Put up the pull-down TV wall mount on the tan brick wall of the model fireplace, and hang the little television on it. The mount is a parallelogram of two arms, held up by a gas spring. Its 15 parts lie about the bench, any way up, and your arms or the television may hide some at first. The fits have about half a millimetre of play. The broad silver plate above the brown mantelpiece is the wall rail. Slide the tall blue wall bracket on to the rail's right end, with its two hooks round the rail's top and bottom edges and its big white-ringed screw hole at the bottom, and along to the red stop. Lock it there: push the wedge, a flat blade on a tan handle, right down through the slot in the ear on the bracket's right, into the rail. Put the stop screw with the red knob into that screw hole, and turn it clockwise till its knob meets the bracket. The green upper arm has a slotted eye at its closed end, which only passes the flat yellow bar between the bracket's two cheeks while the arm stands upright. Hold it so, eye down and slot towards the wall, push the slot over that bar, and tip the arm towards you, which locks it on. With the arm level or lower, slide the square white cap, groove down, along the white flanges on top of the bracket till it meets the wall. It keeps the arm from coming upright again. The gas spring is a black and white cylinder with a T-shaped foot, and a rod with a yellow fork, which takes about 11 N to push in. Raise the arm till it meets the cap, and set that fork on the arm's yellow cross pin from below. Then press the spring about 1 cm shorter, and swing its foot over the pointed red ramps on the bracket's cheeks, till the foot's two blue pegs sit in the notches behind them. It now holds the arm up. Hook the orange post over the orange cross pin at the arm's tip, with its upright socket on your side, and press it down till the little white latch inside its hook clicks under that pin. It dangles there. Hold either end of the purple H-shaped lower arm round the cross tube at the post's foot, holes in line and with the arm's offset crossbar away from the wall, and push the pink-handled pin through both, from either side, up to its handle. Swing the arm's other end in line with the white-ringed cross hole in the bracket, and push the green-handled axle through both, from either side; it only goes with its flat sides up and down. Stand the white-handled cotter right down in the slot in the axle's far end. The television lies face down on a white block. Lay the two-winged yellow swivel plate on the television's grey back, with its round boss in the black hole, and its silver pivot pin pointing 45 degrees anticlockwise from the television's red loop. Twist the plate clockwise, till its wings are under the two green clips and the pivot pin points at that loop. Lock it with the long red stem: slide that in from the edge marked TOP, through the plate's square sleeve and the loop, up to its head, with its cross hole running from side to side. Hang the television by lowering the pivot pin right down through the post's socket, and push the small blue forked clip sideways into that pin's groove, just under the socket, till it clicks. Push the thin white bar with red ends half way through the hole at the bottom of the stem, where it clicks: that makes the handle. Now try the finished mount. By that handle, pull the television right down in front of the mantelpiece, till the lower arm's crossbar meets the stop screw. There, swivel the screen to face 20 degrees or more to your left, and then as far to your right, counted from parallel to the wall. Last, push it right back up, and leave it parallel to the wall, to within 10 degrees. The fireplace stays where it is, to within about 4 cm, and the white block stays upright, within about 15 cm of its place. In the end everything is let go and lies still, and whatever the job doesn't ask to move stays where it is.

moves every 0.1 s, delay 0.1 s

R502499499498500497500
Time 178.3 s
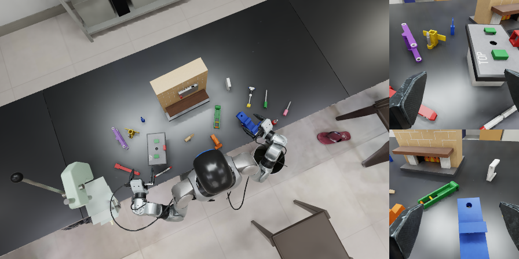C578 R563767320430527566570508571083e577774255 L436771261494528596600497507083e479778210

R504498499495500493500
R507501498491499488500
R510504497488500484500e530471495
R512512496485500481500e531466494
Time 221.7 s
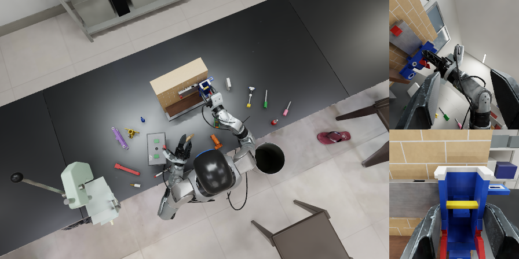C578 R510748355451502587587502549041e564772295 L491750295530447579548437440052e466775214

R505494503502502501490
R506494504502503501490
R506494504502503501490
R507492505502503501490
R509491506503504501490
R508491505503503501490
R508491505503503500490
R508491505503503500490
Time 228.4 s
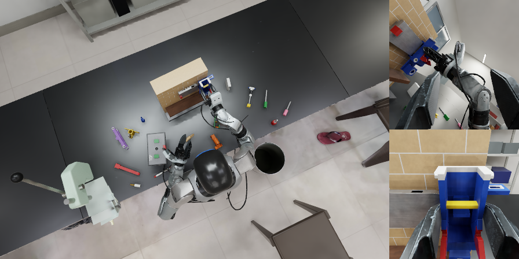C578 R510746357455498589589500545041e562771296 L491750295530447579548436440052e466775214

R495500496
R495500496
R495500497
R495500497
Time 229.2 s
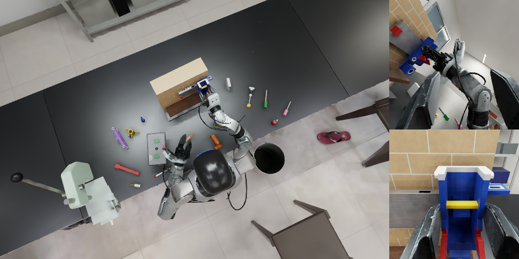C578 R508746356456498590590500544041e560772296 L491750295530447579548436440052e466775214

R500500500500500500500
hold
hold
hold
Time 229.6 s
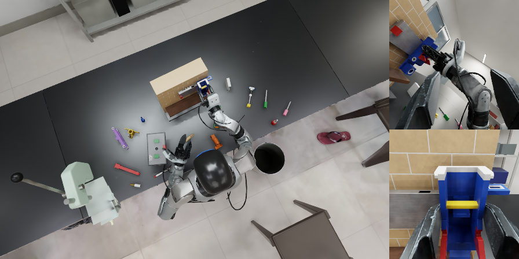C578 R508745356457498590590499543041e560772296 L491750295530447579548436440052e466775214

hold
R503500501
R506500503
R509500505
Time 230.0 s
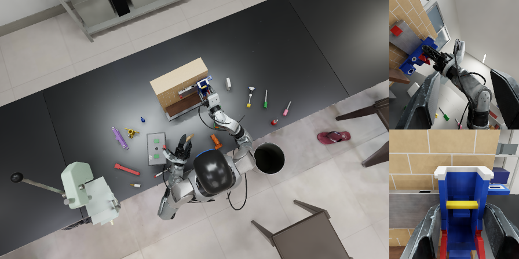C578 R508745356456498590590499544041e561772296 L491750295530447579548436440052e466775214

R512501506
R511502505499499501500
R509501504499498501500
R506501502
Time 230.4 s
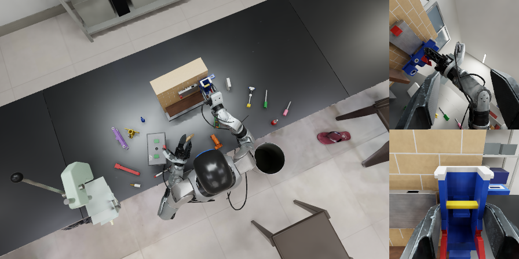C578 R511745358455498589590499545041e563771296 L491750295530447579548436440052e466775214

R503500501
hold
hold
hold
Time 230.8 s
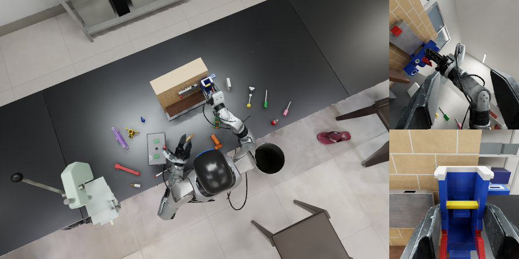C578 R512745358454498589589500546041e564771296 L491750295530447579548436440052e466775214

hold
R500501499e500500500
R497501498e498501500
R496500497e497501500
R495500497e497501500
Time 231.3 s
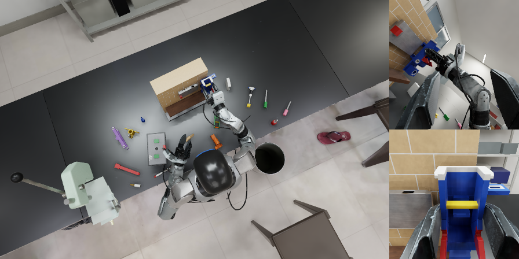C578 R512746358455498589589501545041e564771296 L491750295530447579548436440052e466775214

R496500497
R497500498
R497500498
R497500498
R498500498
R498499499
R498499499
R498500499
R498500499
R498500499
R498500499
R498500499
R498500499
hold
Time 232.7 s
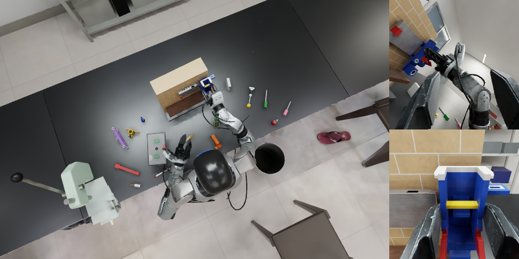C578 R511746357454498589589501546041e563771296 L491750295530447579548436440052e466775214

hold
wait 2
R499499499
R497499498
R496500497
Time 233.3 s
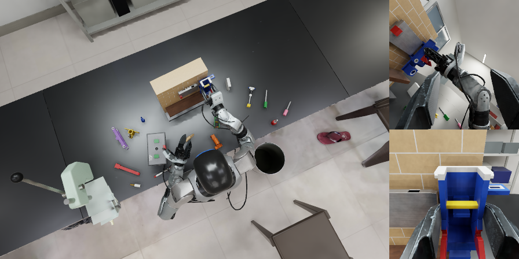C578 R511746357454498589589500546041e563771296 L491750295530447579548436440052e466775214

R496500497
R496500497
R495500498
R496500498
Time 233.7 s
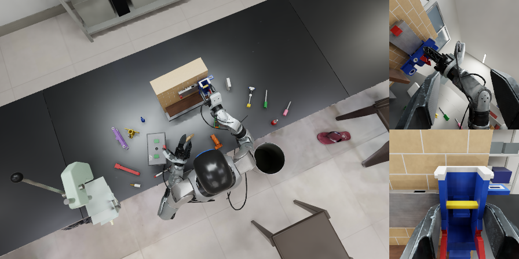C578 R509745356454498589589500546041e562772296 L491750295530447579548436440052e466775214

R496500498
R496501498
R495500497
R495500497
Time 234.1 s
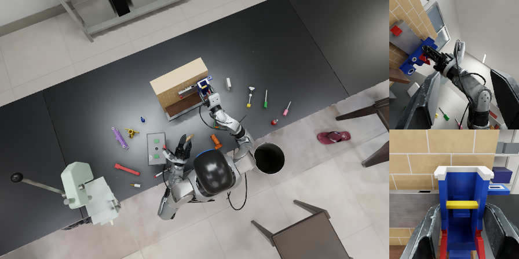C578 R508746356454498589589500546041e561772296 L491750295530447579548436440052e466775214

R497500498
R497501498
R496501498
R495500497
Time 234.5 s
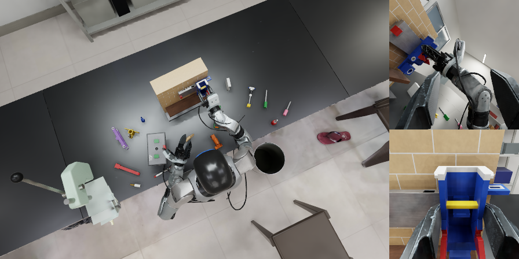C578 R507746355455498589589500545041e560772296 L491750295530447579548436440052e466775214

R494500497
R497500498
R496500498
R496501498
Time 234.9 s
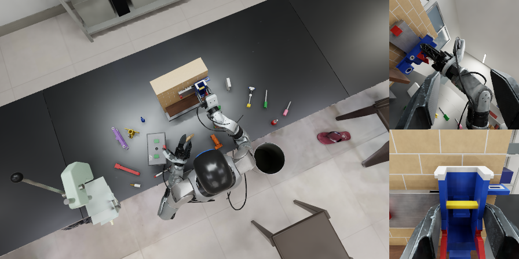C578 R505745354454498589589500546041e559772296 L491750295530447579548436440052e466775214

R495501497
R495501497
R496500498
R497500499
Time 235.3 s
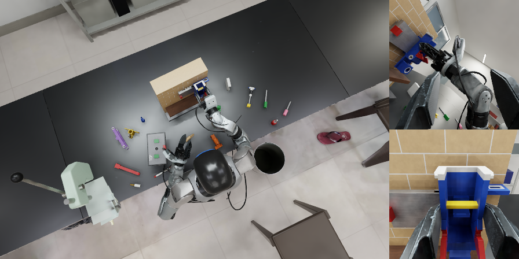C578 R504746353454498589589500546041e558772296 L491750295530447579548436440052e466775214

hold
hold
hold
R499501499500499500514
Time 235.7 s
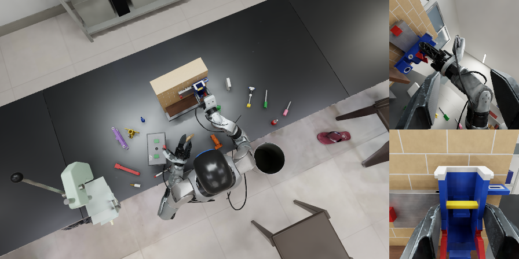C578 R503745353455498589589500545041e557772297 L491750295530447579548436440052e466775214

R499501500500499500511
R500501500499500500506
R500502500
R500503500
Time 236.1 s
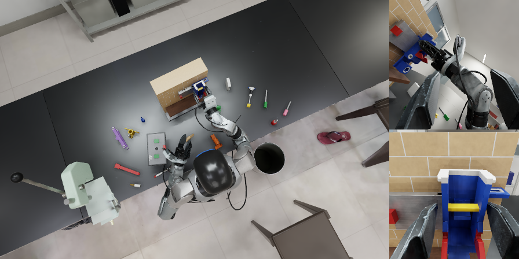C578 R503745353454497589589500546051e557772297 L491750295530447579548436440052e466775214

R501503500
R501503500
R500503500
R501503500
R501503500
R500503500
R501503500
R501503500
R501503500
R501503500
R501503500
R501503500
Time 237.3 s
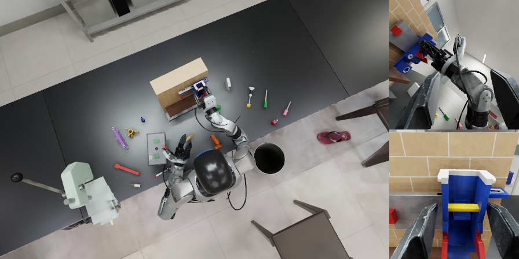C578 R503745353455497589589500545051e557772297 L491750295530447579548436440052e466775214

R501503501
R501503501
R501503501
R501503501
R501503500
R501503500
R500502500
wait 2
R499501500500497500500
R498501500500495500500
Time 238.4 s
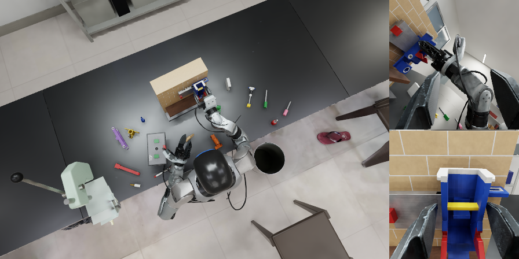C578 R503745353454498589589500546051e557772297 L491750295530447579548436440052e466775214

R497501499500495500500
R496501498500496501500
R495501498500497500500
R497501499
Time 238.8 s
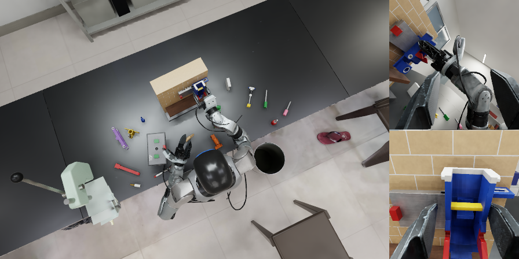C578 R502745353450497587587501550051e558772297 L491750295530447579548436440052e466775214

R495501498
R494501497
R493501496
R493502496
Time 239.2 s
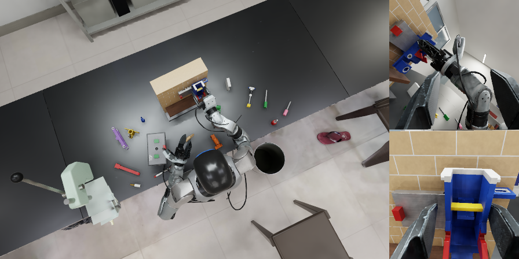C578 R501745352449497586586501551051e558772297 L491750295530447579548436440052e466775214

R493501496
R494501497
R494501497
R494501497
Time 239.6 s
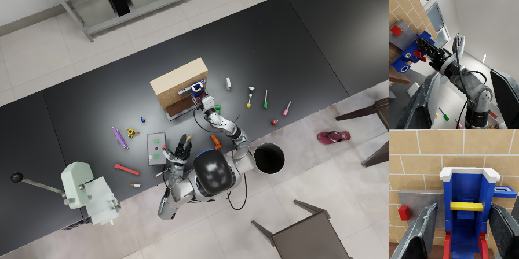C578 R500745351449497586586501551051e557772297 L491750295530447579548436440052e466775214

R494501496
R494501497
R493501497
R493500496
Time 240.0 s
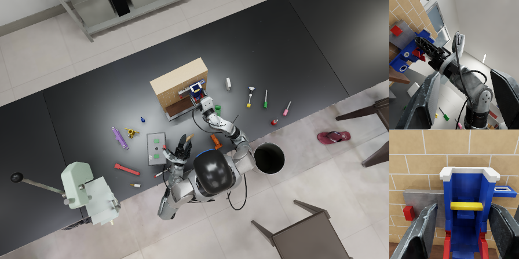C578 R498745351449497586586501551051e555772297 L491750295530447579548436440052e466775214

R494501497
R494501497
R493501496
R493501496
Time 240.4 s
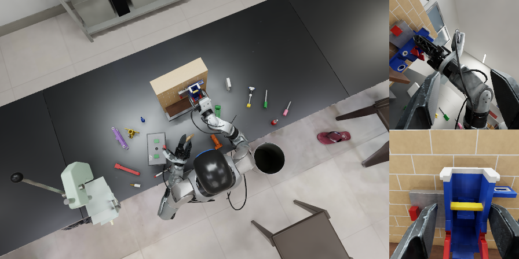C578 R496745350449497586586501551051e554772297 L491750295530447579548436440052e466775214

R494501497
R494501497
R494501497
R494501497499499500500
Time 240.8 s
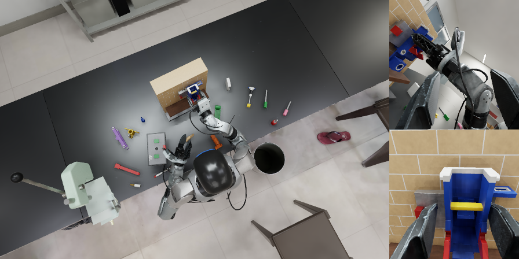C578 R495745349449497586586501551051e553773297 L491750295530447579548436440052e466775214

R493501497
R493501496
R493501496
R493501496
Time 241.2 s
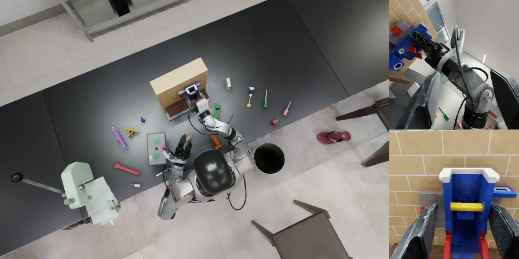C578 R493745348449498586586502551051e551773297 L491750295530447579548436440052e466775214

R493501496
R493501497
R493501496
R493501496
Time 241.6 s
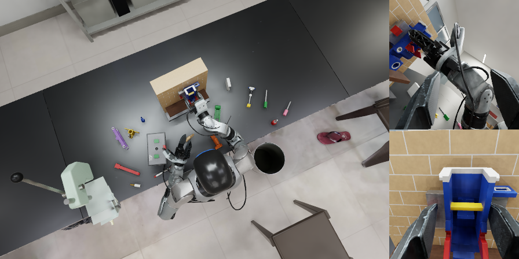C578 R492745347449498586586502551051e550773297 L491750295530447579548436440052e466775214

R493501496
R494500497
R494500497
R494500496
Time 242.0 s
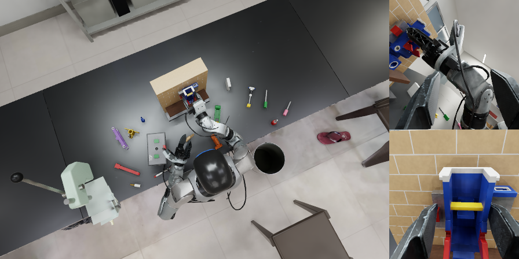C578 R490745346449498586586502551051e549773297 L491750295530447579548436440052e466775214

R493501496
R493501496
R492500496
R493500496
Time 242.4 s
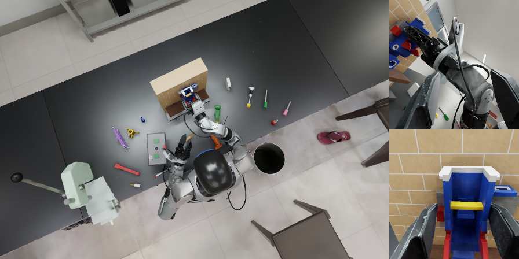C578 R489745346449498586586501551051e547773297 L491750295530447579548436440052e466775214

R495500497
R497500498
R497500498
R497500498
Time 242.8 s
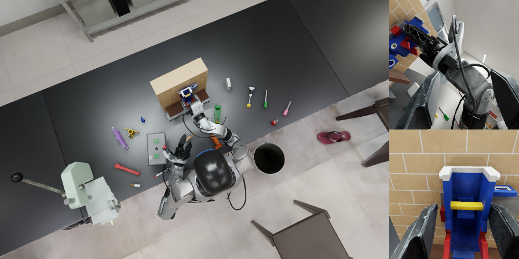C578 R488746345449498586586501551051e547773297 L491750295530447579548436440052e466775214

R497499498
R497499498
R497499498
R498500498
R498500498
R498500499
R498500499
R498500499
R498500499
R498500498
R498500498
R498500499
R498499499
R498500498
R499500498
R499499499
R499499498
R498500498
R498500498
R498499498
R499500498
R499500499
hold
R499499499500499500506
R499499498500499500506
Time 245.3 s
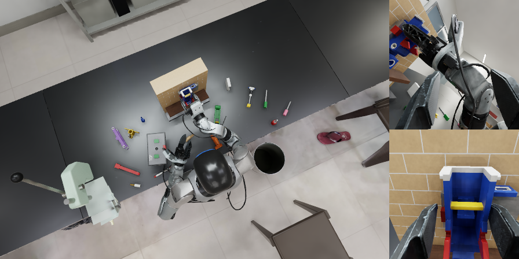C578 R488746345449498586586501551052e546773297 L491750295530447579548436440052e466775214

R499500499
hold
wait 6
R506496494 L496491496500502504500
R511493488 L493481493501503508500
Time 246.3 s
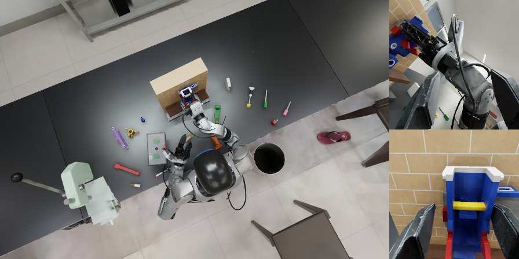C578 R487745345448498586586501552057e546773297 L491750295531448579548437440052e464773214

R514492482501498499500 L482469493502506515500
R514493479501495497500 L472463495503507519500
R509499478503487493500 L461466503504509523500
R504505479504482490500 L452469511506509523500
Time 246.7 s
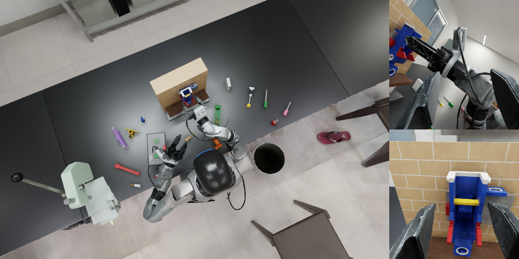C578 R491742338444497583583499556057e549773297 L485742293549456576555448434052e451760214

R500510480505477487500 L444482522506508523500e478471527
R498510478505474487500e543484508 L442491528506507522500e484494538
R499511479505474485479e543479509 L446503530504506519500
R498510478504474486479 L452517530499504518500
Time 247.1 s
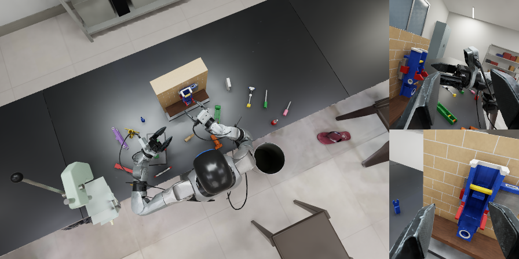C578 R491746331424504564563481576052e561769299 L469734300570465563556472422052e442748224

R498510478504475485488 L460522526497502514500
R500511480504476484500 L465521522497501512500
R500513483504477482500 L472516517498500508500
R500512485504478481500 L477511514500499507500
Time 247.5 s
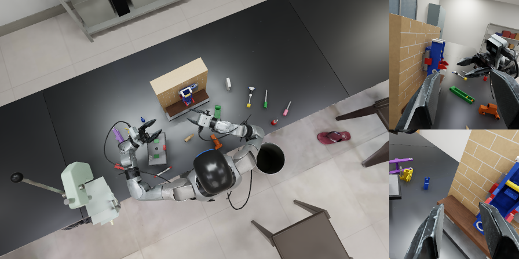C578 R491751322409519537530468590036e571761302 L458741309579478558554480418052e440750238

R500515486505480480500 L483505509501498505500
R500517486504481479500 L486500506501498504500
R500519487504483477500e496469515 L490496503502498502500
R500520488504484476500e490469516 L492493502503498501500
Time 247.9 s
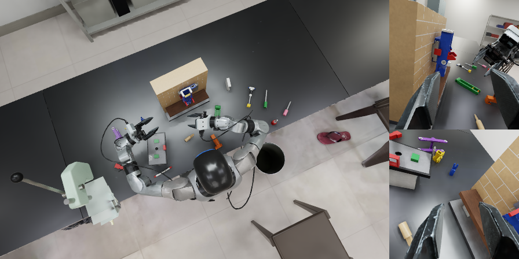C578 R490755314409540513495459591036e573751307 L454745312580483557554481418052e440751244

R501524489503486474500 L494492501503498500500
R501526489501487473500 L495491501503498500500
R502526492503490472500 L495490501503498500500
R501527492503491471500 L495490501503498500500
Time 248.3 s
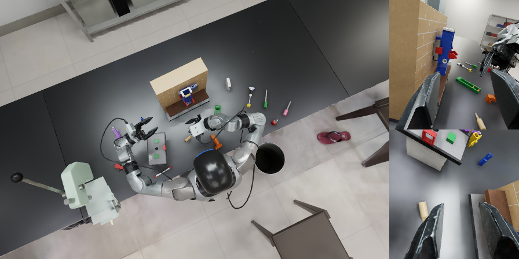C578 R489762307424565496462461584036e565740313 L453746312580484557554481418052e440751245

R501528494503494470500 L495490501503498500500
R501528496504496470500 L495490501503498500500
R501528497504500471500 L495491501503498500500
R500527498505501472500 L495492500503498500500
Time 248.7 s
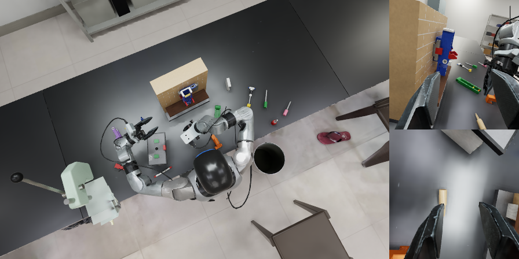C578 R489771301453588491439475575036e550733316 L453745312580483557555481418052e440751245

R499524499504504475500 L496493500
R498521502504505478500 L497494500
R497518503504507482500 L497495500
R496514504504507485500 L497494500
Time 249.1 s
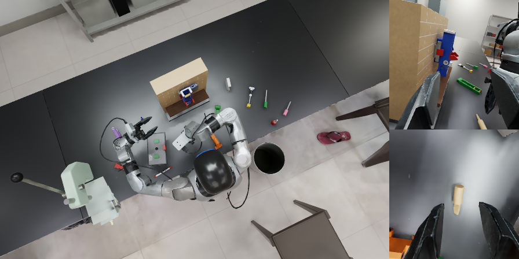C578 R489780297482598495432492573036e533729314 L453745312580483558555481419052e440751245

R496510505503507489500e478491489 L497494500
R496507506503506492500e484490490 L498495500
R497505504501505495500 L498495500
R497503502500504497500 L498494500
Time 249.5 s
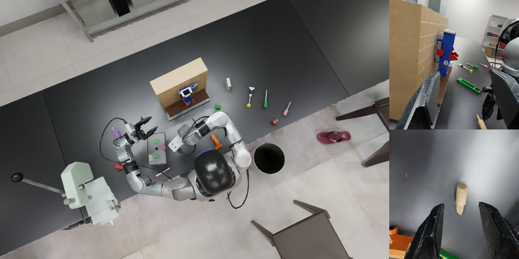C578 R488785297497600499433499575036e525727310 L453745312580483558555481419052e440751245

R497499503500504500500 L498495499
R497497503500503501500 L498495499
R497497503500503501500 L498495499
R496497503500503502500 L497495499
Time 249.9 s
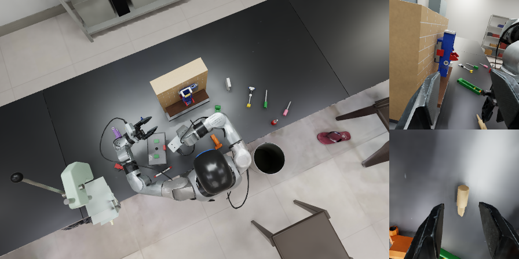C578 R488786298500600500434500575036e523727309 L453744312580483558555482419052e440751245

R496496503500503502500 L497495499
R497496503 L498496500
R497496502 L498496500
R496496502 L498496500
R496496502 L498496500
R496496502 L498496500
R496496502 L498497500
R496496502 L499497500
R496496502 L499497500
R496496502 L499497500
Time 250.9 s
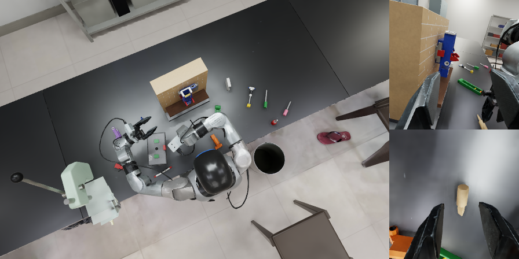C578 R488786298500600500435500576036e523727309 L452744312579483558556482419052e440751245

R496496502 L499497500
R496496502 L499497500
R496496502 L500497500
R497497501 L500497500
R498498501 L500497500
L500498500
L500498500
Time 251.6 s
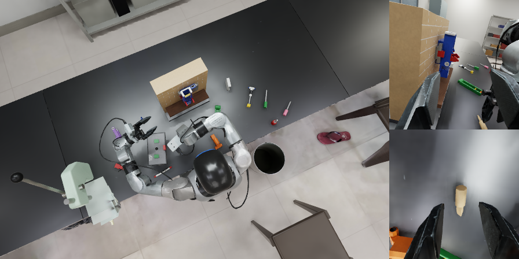C578 R488785298499600500436499577036e524727309 L452744312579482558556482419052e440750245

L500498500
L500498500
L500498500
L500498500
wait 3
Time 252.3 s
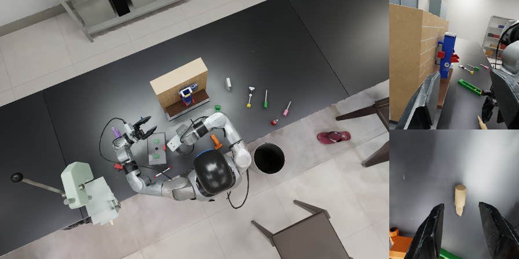C578 R487785298498600500436499577036e524727309 L452743312579482558556483419052e440750245

hold
R501501501498500501500
R502502502497500503500
R503504502494499507500
R504505502493498510500
R504506502491498512500
